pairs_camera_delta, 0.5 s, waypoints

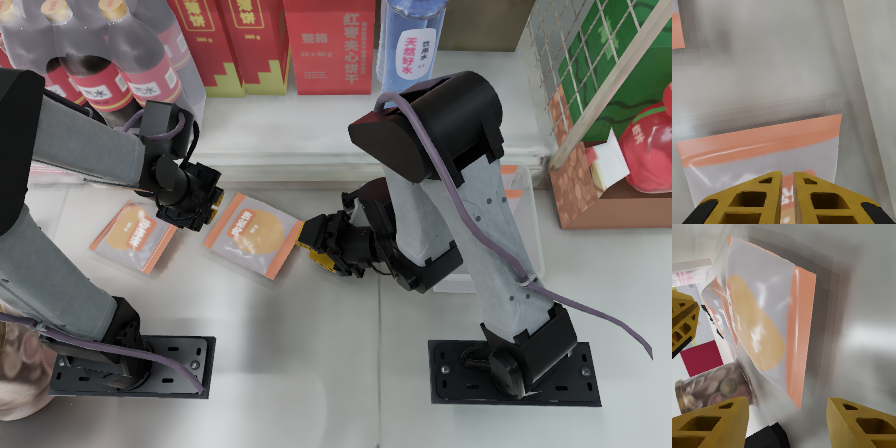R -45 37 788, -82 5 56, 49 57 66, 39. L -210 -30 799, 17 17 97, 42 -91 9, 4. Camera 783, -3 -43 -90

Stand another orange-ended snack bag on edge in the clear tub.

R: position x=-1 y=+7 z=-4 rotation rx=-0.6 ry=-1.3 rz=-1.4 grip=-1 | L: position x=+0 y=+0 z=+2 rotation rx=+0.1 ry=-0.3 rz=-0.6 grip=-1
